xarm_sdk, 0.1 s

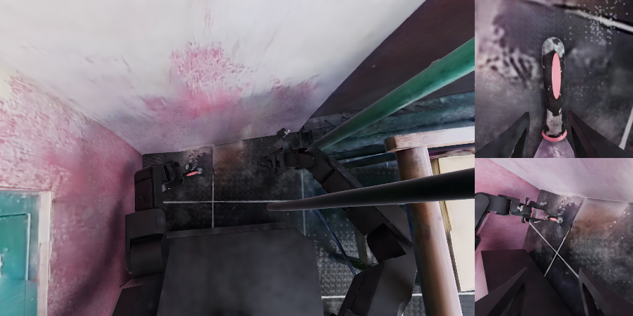R 428 -155 247, 8 79 -61, 36 -59 -72, 56. L 425 172 45, 9 -34 -94, -97 -23 -1, 41. Camera 306 -11 1138, 15 -6 -99, -8 -100 4
right.set_servo_cartesian([427.8, -155.4, 246.9, -129.9, -19.3, 9.6])
right.set_gripper_position(473)
left.set_servo_cartesian([424.5, 171.8, 44.9, -179.3, -20.5, -77.0])
left.set_gripper_position(348)

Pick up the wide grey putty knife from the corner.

right.set_gripper_position(477)
left.set_servo_cartesian([422.5, 166.2, 46.0, -179.1, -22.1, -77.6])
left.set_gripper_position(359)
